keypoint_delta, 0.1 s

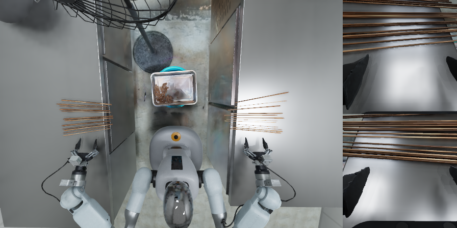R 458 774 -250, 0 51 86, 100 0 0, 92. L -501 776 -264, 2 52 85, 100 -3 -1, 92. Camera 1600, -2 99 -14, 100 2 0

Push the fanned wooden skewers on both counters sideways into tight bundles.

R500504500500500501500500500 L498504500500499500500499500
